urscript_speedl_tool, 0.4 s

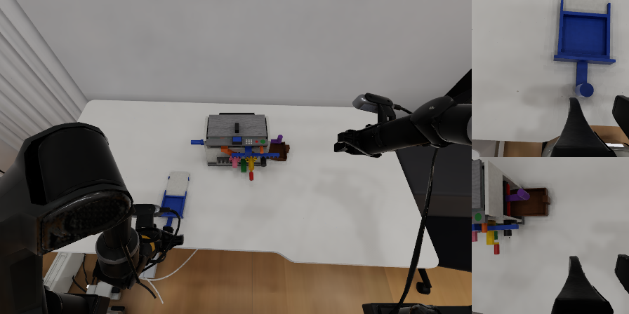R 280 480 338, -25 89 39, 96 27 0, 39. L -198 626 168, -2 87 49, 100 1 2, 36. Camera 684, 0 84 54, 100 0 0

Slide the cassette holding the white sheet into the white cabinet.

speedl(in_tool([0.000, 0.000, 0.000, 0.00, 0.00, 0.00]), a=5) # right
rq_move(158) # right
speedl(in_tool([-0.007, 0.000, 0.055, 0.01, 0.03, -0.02]), a=5) # left
rq_move(161) # left
